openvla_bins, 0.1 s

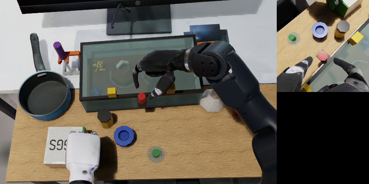R 15 -2 788, -30 70 65, -75 -60 30, 38, tips 16 90 172, 17 143 187, 0 93 117, -19 97 120, -36 103 117. L -137 152 821, -15 8 99, 12 -99 10, 39, tips -4 90 165, -3 147 176, 10 97 112, 24 100 112, 41 104 109. Camera 874, -4 -40 -91

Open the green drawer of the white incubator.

128 128 128 128 128 128 116 128 128 128 128 128 128 128 128 128 128 128 128 128 128 128 128 128 128 127 128 128 100 128 128 128 128 128 128 128 128 128 128 128 128 128 128 128
